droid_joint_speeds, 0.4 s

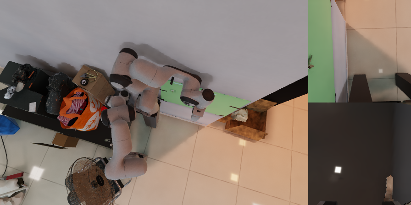R joints 114 66 8 -99 32 161 -54, -318 231 21, -26 -16 -95, -11 98 -14, 38. L joints 1 -39 -1 -159 0 119 45, 326 250 495, -2 1 -100, 0 -100 -1, 78. Camera 139 -104 1561, -9 28 -96, 96 28 0

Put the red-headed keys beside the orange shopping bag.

[0.06, -0.18, -0.07, -0.18, -0.01, 0.01, 0.08, 0.51, 0.00, 0.00, 0.00, 0.00, 0.00, 0.00, 0.00, 0.00]
